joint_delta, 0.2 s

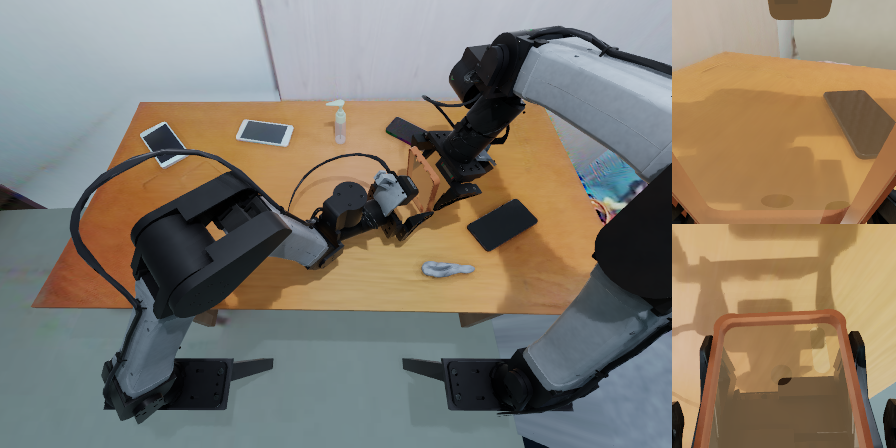R joints 11 115 98 -78 -20 78, 346 -176 125, -14 33 -94, -93 -37 0, 97. L joints -49 134 64 64 17 1, 343 -166 78, 41 -91 -11, -91 -41 0, 84. Camera 54 -3 565, 43 1 -90, 0 -100 -1

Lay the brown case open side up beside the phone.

R520499498501505502501 L500500500500500500489
